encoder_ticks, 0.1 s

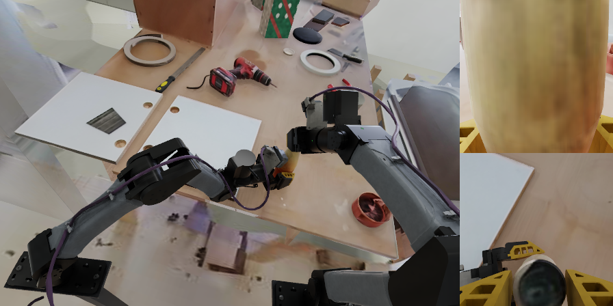R joints 11 77 64 -36 -2 -2, 361 -238 205, 64 15 -75, 23 -97 0, 36. L joints -54 150 91 57 12 0, 364 -244 67, 41 -91 -3, -91 -41 1, 56. Camera -119 -17 706, 62 -5 -78, 8 -99 13
2170,2920,2775,1637,2029,2026,36,1437,3759,3084,2699,2187,2048,56

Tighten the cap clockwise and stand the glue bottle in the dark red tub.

2211,2933,2768,1603,2143,2162,20,1393,3746,3076,2678,2013,2044,35
